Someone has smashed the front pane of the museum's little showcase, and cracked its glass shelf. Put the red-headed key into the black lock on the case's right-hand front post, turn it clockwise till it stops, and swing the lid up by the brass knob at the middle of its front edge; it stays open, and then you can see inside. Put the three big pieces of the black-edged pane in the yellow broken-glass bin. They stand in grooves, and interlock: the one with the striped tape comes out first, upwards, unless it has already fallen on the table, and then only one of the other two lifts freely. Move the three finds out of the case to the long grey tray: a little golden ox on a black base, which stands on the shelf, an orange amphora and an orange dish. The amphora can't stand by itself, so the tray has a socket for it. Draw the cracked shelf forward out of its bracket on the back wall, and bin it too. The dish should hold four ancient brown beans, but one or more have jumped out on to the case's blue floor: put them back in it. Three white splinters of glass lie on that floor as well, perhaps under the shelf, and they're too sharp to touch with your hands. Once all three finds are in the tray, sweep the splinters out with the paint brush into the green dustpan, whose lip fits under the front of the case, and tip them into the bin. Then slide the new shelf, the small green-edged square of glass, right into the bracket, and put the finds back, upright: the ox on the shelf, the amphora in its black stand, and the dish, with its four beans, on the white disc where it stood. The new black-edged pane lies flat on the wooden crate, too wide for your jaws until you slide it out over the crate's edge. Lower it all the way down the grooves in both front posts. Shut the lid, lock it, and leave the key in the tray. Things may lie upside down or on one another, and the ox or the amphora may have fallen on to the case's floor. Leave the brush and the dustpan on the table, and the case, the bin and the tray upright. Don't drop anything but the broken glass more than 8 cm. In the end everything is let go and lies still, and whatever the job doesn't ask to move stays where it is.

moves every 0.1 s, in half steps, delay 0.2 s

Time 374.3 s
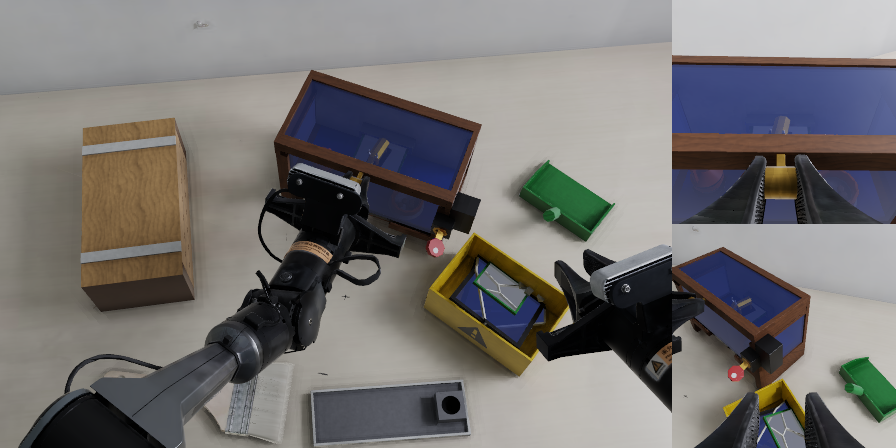C564 R559672322468548582593498538025 L509700363533534588593500465016

L500512500
L500510498
L500508500
L500508500
L500508500
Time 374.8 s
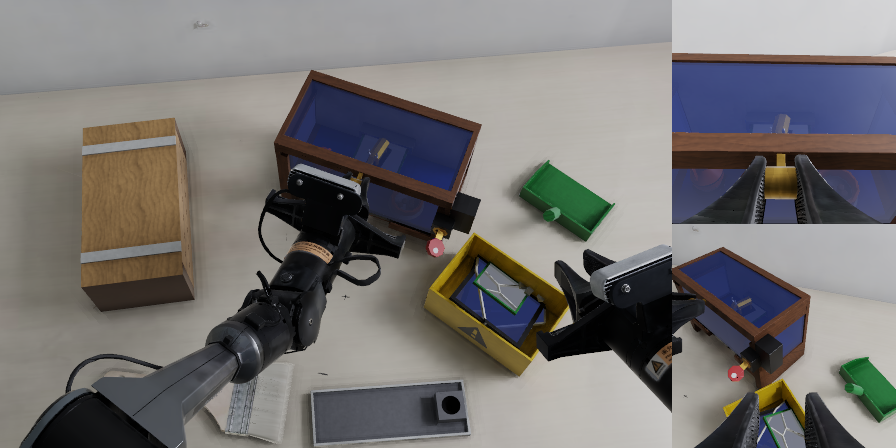C564 R559672322468548582593498538025 L509701363533534588594500465016

L500510500
L500514498
L500514498
L500514500
L498514500
L500514498
L500514498
L498514500
L498514500
L500514498
L500516498
L498520498
L500520498
L500520498
